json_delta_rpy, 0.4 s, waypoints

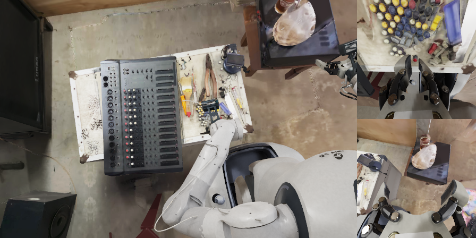R 457 -247 237, 82 11 -57, 14 -99 2, 126. L 300 202 15, 17 1 -98, 1 -100 -1, 15. Camera 210 382 1275, 12 -3 -99, -21 -98 0

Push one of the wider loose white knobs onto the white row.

{"left": {"position": {"x": 3.1, "y": -12.5, "z": 32.5}, "rotation": {"roll": 0.3, "pitch": -1.2, "yaw": 0.2}, "grip": 0.11}}
